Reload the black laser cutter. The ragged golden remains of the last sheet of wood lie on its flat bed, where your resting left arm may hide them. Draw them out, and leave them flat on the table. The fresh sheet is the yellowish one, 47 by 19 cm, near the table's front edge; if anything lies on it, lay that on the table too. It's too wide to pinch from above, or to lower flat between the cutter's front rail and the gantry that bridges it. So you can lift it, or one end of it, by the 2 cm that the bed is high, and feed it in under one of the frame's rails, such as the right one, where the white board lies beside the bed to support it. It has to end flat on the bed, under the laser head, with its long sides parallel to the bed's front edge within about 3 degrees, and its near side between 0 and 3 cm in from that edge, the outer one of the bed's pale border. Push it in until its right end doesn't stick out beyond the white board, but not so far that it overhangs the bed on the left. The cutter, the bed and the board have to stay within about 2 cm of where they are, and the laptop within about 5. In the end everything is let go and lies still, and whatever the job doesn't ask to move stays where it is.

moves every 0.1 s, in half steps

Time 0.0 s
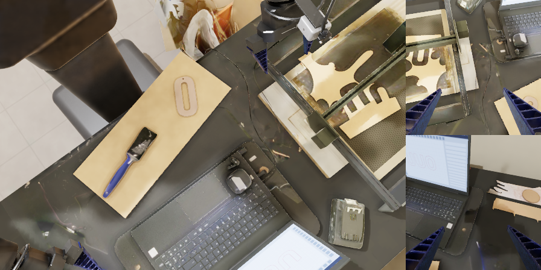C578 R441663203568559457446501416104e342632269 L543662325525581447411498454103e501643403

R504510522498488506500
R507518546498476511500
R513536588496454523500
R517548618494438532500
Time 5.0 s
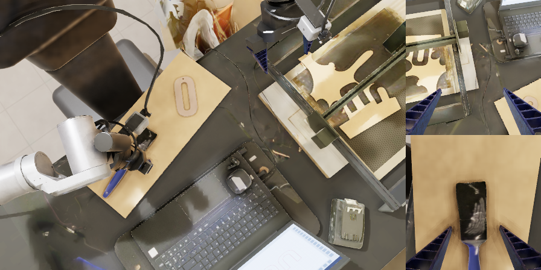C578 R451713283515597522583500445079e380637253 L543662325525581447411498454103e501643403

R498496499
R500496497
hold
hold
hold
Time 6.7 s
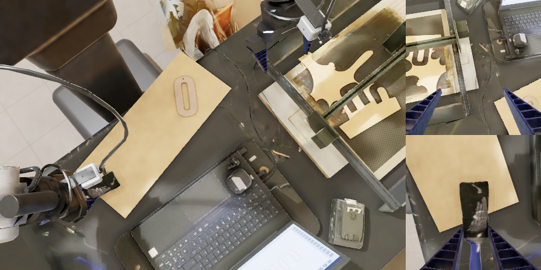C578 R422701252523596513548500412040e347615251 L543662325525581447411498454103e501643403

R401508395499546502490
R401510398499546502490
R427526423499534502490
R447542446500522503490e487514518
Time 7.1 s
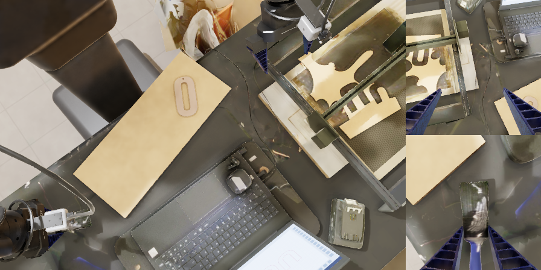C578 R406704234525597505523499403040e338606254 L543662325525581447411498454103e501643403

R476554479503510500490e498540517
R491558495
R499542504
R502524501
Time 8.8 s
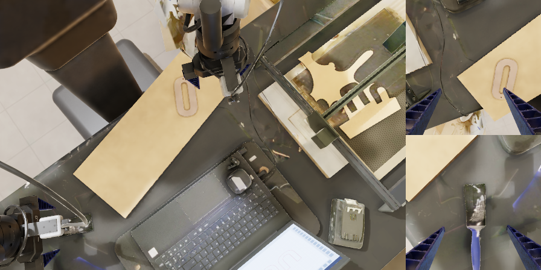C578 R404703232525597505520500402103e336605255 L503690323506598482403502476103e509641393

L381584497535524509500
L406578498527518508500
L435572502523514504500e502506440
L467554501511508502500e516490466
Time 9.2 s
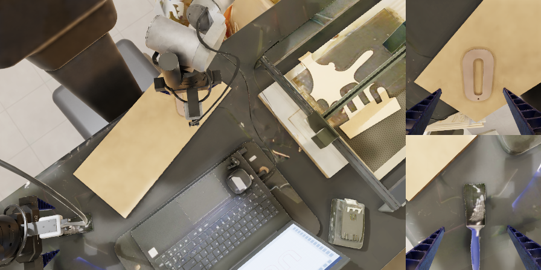C578 R404703232525597505521499402103e336604255 L486705323500600499401500487103e510643380

L493536499
L503518503
L500506503e505494497
Le507494495
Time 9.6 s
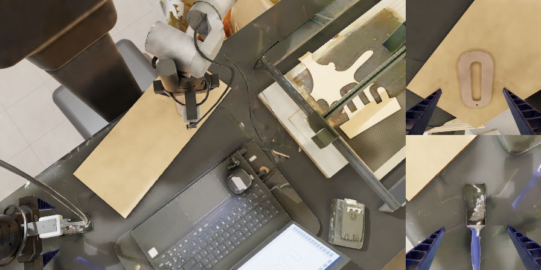C578 R404703232525597505521500402103e336604255 L485708323500600500401500488103e512642379

hold
hold
hold
L498502499500500500492
L496504499500500500492
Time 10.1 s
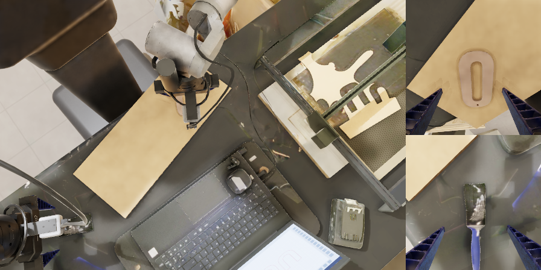C578 R404703232525597505521500402103e336604255 L485709323500600500401500488099e513641378

L496506499500498500495e519484485
L494506498e526478483
L501506498
L497506497
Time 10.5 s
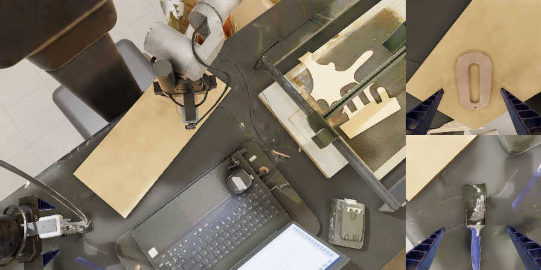C578 R404703232525597505521500402103e336604255 L484710323500600500401500488096e516639376

L497506497
L497504497e517482483
L498504499e523476483
L504506501
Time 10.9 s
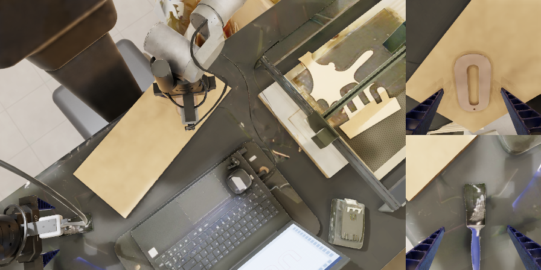C578 R404703232525597505521500402103e336604255 L484711322500600500401500488096e518636374

L500508500
L502506501
L500506500e511488491
L499508502e513486488
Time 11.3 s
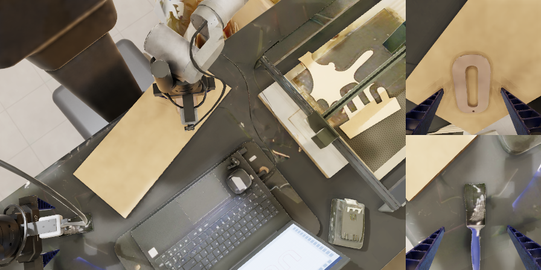C578 R404703232525597505521499402103e336604255 L484712322500600500401500487096e519635374

L503508500
L502508501
L501506498
L500500500
hold
L500498500
hold
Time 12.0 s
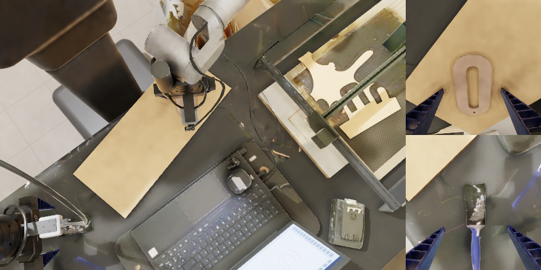C578 R404703232525597505521499402103e336604255 L484713322500600500401500488096e520634373

L500500500500500500460
L500500500500500500460
L500500500500500500460
L500500500500500500460
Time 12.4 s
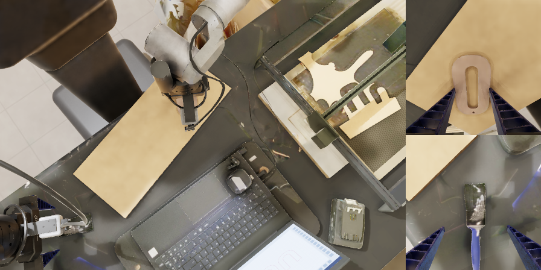C578 R404703232525597505521499402103e336604255 L484713322500600500401500488057e520634373

L500500500500500500460
L500500500500500500460
L500500500500500500460
L500482500
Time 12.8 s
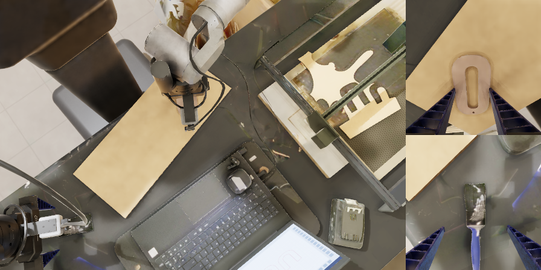C578 R404703232525597505521499402103e336604255 L484712323500600500401500488057e520634373

L500462500
L507460501498482499490
L510470506498464499490
L518480519500442500490e515482526
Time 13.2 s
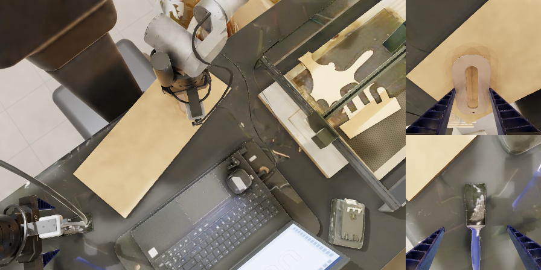C578 R404703232525597505521499402103e336604255 L485705324500600500405500468057e521632376

L525484527502428501490e517476539
L536490534500426500490
L538494541500426500490
L535498542500424500490
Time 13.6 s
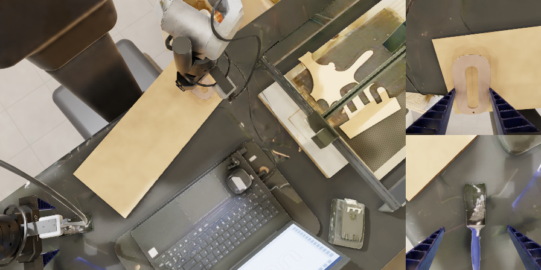C578 R404703232525597505521499402103e336604255 L493704331500600500436501423057e523628387

L531498535499424502490
L531500535500424500490
L535500539500424500490
L540500543500424500490e493468566
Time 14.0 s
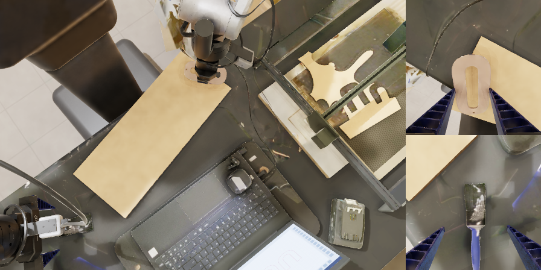C578 R404703232525597505521499402103e336604255 L500704339500600500487500401057e521625399

L546500548500424500490
L547500549500426500490
L549502551500424500490
L550502549500426500490
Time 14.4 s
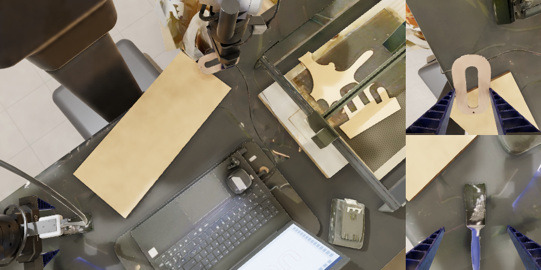C578 R404703232525597505521499402103e336604255 L509704348500600500542500409057e519617412

L550504549502428501490e471480552
L553504549500460500490e476476543
L553504546500488500490
L578504568
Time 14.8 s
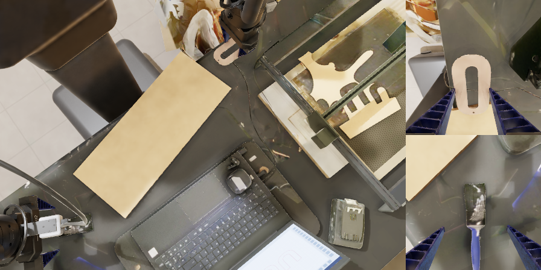C578 R404703232525597505521499402103e336604255 L520704358499600499562500421057e515610420

L601508585
L599518584
L578528568
L541540538e486528504
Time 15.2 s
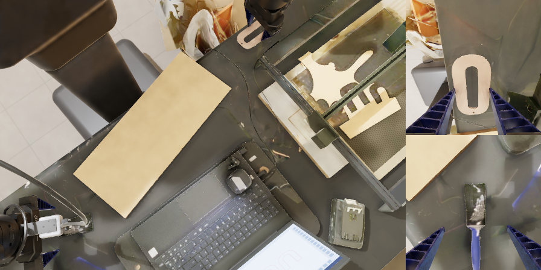C578 R404703232525597505521499402103e336604255 L537708372500600500562500421057e514603424

L517546514e486548498
L498534499
L500520500
L502508501
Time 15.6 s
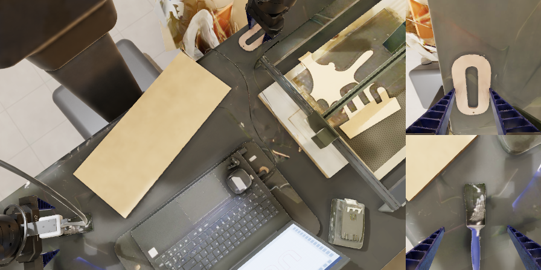C578 R404703232525597505521499402103e336604255 L538714373500600500563500422057e513609423

hold
hold
hold
R508500507501492498500 L500500500500500500514
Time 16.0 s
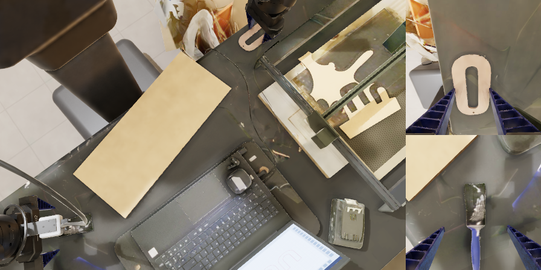C578 R404703232525597505522499402103e336605255 L538715373500600500563500422057e513609423

R514500512501484498500 L500500500500500500511
R528500522503470497500 L495472496500500500517
R538502533504460495500 L491446492500500500509
R544502535504456495500 L469444468499496502487
